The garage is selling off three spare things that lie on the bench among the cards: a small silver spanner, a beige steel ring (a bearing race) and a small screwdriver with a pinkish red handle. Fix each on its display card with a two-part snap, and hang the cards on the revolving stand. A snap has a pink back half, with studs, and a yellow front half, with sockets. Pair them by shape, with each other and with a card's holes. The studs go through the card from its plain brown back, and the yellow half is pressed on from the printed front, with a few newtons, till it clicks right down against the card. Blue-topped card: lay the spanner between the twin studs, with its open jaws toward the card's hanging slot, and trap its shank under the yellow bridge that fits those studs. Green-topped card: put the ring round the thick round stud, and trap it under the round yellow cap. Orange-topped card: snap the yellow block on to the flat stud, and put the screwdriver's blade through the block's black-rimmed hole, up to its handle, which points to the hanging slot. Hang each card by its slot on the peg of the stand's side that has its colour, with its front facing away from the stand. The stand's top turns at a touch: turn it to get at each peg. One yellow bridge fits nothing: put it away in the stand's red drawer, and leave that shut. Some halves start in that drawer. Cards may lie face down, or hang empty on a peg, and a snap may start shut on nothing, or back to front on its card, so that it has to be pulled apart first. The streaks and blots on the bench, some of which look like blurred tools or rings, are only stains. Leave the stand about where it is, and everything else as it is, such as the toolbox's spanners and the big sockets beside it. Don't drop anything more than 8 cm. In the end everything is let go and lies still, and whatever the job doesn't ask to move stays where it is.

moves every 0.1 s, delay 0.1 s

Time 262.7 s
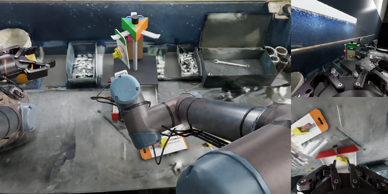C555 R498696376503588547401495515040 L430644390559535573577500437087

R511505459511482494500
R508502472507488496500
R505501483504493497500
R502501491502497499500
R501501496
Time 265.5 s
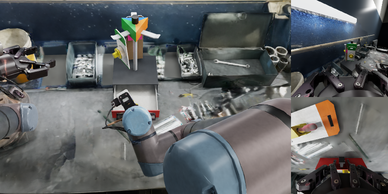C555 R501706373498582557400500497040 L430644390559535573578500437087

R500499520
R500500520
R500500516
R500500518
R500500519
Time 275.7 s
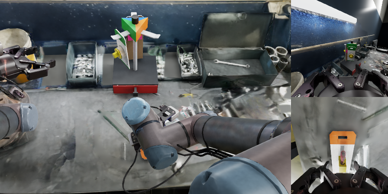C555 R533714346541591513472499596087 L430644390559535573577500437087

R500502500
R500501500500500500476
R500501501500500500476
R500501501500500500476
hold
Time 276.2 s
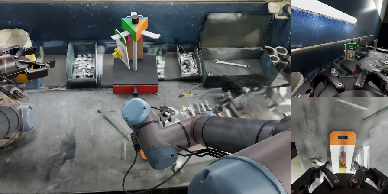C555 R533715346541591513472499596081 L430644390559535573577500437087

R500500500500500500487
R500500500500500500493
R500497500500500500492
R500493500500500500492
R500488500
R500482500500501501490
R499478501500504506490
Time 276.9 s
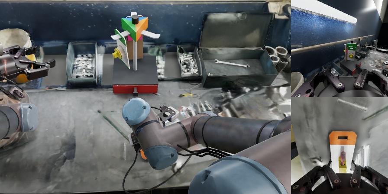C555 R533714346541591512472500596070 L430644390559535573577500437087

R499477501500507511490
R498476501500511517490
R498476501500513522490
R498479500500513521490
R498482499500512520490
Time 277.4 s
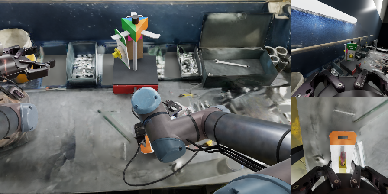C555 R533708346530595509480497598070 L430644390559535573577500437087

R499487499500509514490
R499491500500506509490
R500494500500503505490
R500496500
R500498500
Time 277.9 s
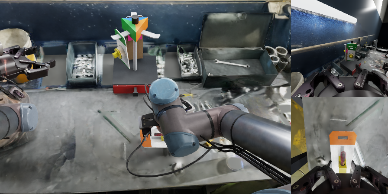C555 R532704346517598506489496599070 L430644390559535573577500437087

hold
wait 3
R498500502500501501490
R494501508501503504490
R488502518501506510490
R482502531502510517490
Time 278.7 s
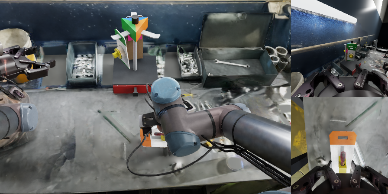C555 R532704347515599506490495599070 L430644390559535573577500437087

R475501545503513524490
R471498559504516530490
R469492572505518535490
R471485583506520539490
R475476592507520542490
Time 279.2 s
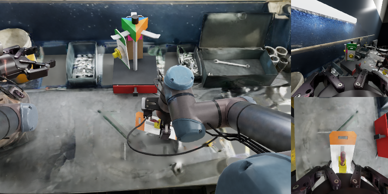C555 R524704360491599508505493600070 L430644390559535573577500437087

R482467599508520545490
R491458601509519545490
R501451600510518545490
R511446594510516543490
R520444586511513540490
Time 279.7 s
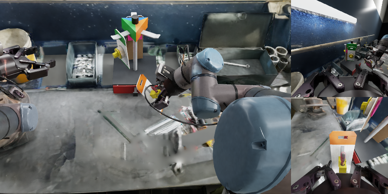C555 R518694388450584520529494596070 L430644390559535573577500437087

R526445575510511536490
R528449562510509531490
R527457549508507525490
R522468534506505518490
R515479522504503511490
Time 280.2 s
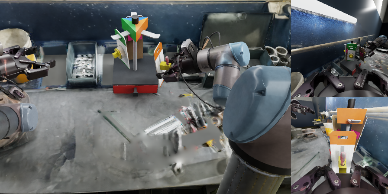C555 R524678410427559534541499591070 L430644390559535573577500437087

R509488513503501506490
R505494507501501503490
R502498504
R501500502
hold
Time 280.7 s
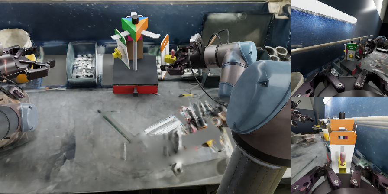C555 R527674414424553537543499590070 L430644390559535573577500437087

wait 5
R499498500
R498495501
R496490502
R493486504
R493484504
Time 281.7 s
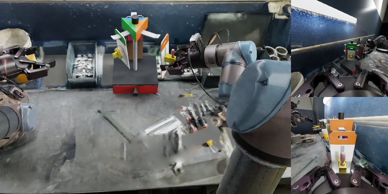C555 R527674415423553537543500590070 L430644390559535573577500437087

R493484504501499500490
R495488502
R496492501
R496495501
R496497501
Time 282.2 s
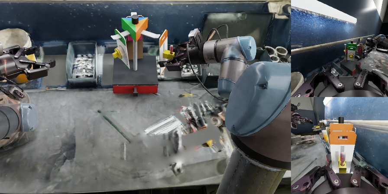C555 R525670416423553537543499590070 L430644390559535573577500437087

R495499502
R494500503
R492502503
R492503504
R491503504
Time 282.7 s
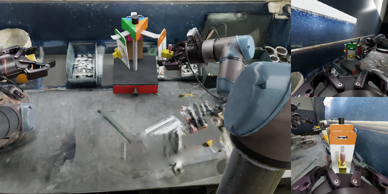C555 R524670416423552537543499590070 L430644390559535573577500437087

R491504504
R490504505500500501490
R489504505
R487504506501500503490
R486504506502500504490
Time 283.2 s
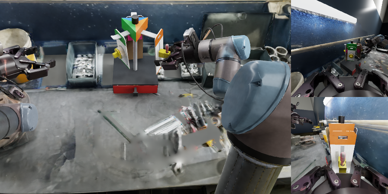C555 R521671418423552537543499590070 L430644390559535573577500437087

R489503505502500503490
R489503505502500504490
R489503504502500504490
R489503504502500505490
R491503503501500504490
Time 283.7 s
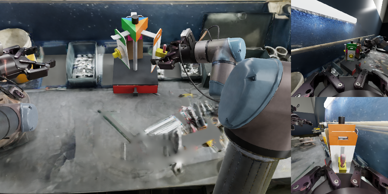C555 R517671419421548538543499590070 L430644390559535573577500437087

R491503503501500504490
R492503503501500504490
R492503503502500504490
R492503503502500504490
R492504503501500504490
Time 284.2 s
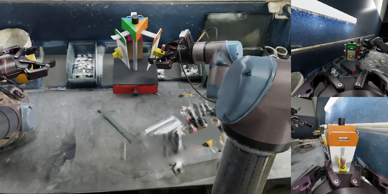C555 R515671421419543539543499590070 L430644390559535573577500437087

R493504502501500504490
R493504502501500504490
R494505502500500503490
R494505501500500503490
R495505501
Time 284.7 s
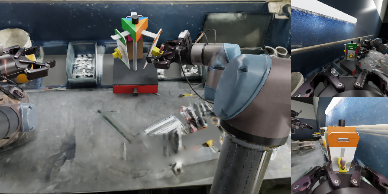C555 R513670422417539540543498590070 L430644390559535573577500437087

R495506501500500502490
R495506501
R495506501500500502490
R495506501
R495506501500500502490
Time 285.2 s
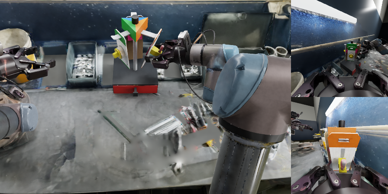C555 R512670422416536540543498590070 L430644390559535573577500437087

R495507501
R496507501499500502490
R495507501499500502490
R495507501499500502490
R496507500
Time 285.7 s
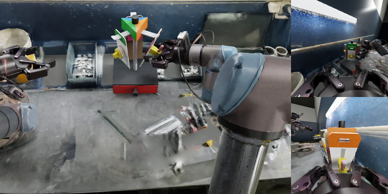C555 R511670423415534541543498590070 L430644390559535573577500437087

R497507500
R498507499
R498507499
R498507499
R498507499
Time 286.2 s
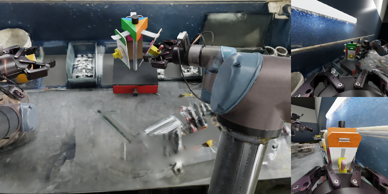C555 R510670423415532541542498591070 L430644390559535573577500437087

R499507499
R499506499
R499506499
R499506499
R499506499
R499506499
R499506499
R499506499
R499505499
R499505499
R500503499499500500490
R500501500
R502501499499500497490
R504502498498500495490
R507503496496501492490
R508503495495501490490
R508502495496501491490
R508502494495500491490
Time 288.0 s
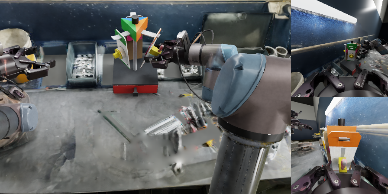C555 R511671423417538540543498590070 L430644390559535573578500437087

R507502494496500491490
R507501494496500491490
R505501495497500493490
R505501496497500493490
R505501496497500494490
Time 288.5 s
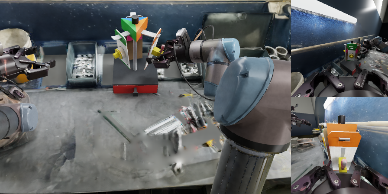C555 R514672421421547539543498590070 L430644390559535573578500437087

R505500496497500494490
R505500496497501494490
R504499497497501494490
R504499497497501495490
R503499497498500495490
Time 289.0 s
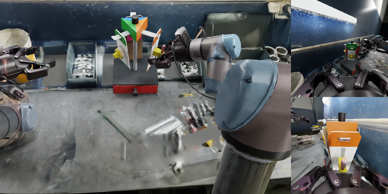C555 R515672420424553538543498590070 L430644390559535573578500437087

R503499497498500495490
R503499497498500495490
R504499497498500495490
R504499498498500495490
R503499498498500496490
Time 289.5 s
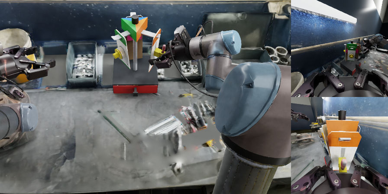C555 R516673420427558537544498590070 L430644390559535573578500437087

R503499498498500496490
R503499498498500496490
R503498497498500496490
R503498498499500497490
R502498498
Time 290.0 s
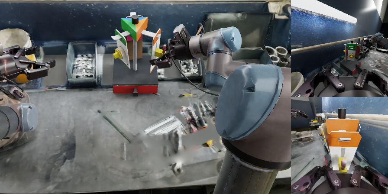C555 R518673419430562535544498590070 L430644390559535573578500437087

R501498499
hold
hold
hold
hold
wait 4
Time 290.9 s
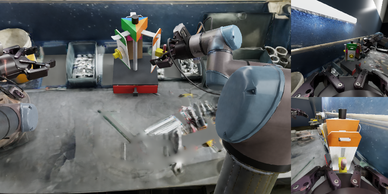C555 R518672419430563535544498590070 L430644390559535573578500437087

hold
R499501500
R499501501
R497501502
R495502503
R494502504500501502490
R492502504
R494502503501501502490
R493501503501500503490
R493501503501500503490
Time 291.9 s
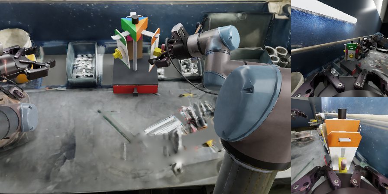C555 R516672420430562536544498590070 L430644390559535573578500437087

R493501503501500503490
R494501502
R495501503
R495501503501500502490
R495501503
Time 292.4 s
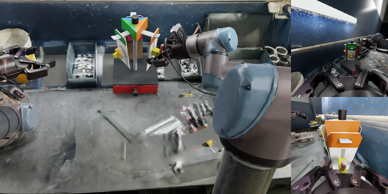C555 R514672421429560537544498590070 L430644390559535573578500437087

R495501502501500502490
R496501502
R496501502501500502490
R496501502
R496501502
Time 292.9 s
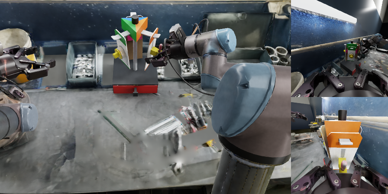C555 R513672421428558537544498590070 L430644390559535573578500437087

R496501502501500502490
R496501502
R496501502
R497501501
R497501501500500502490
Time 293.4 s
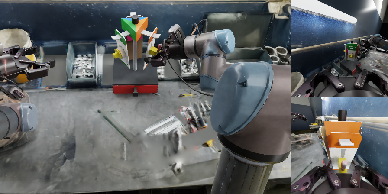C555 R512672422427557538545498590070 L430644390559535573578500437087

R497501501
R497501502501500502490
R497501501
R498501501
hold
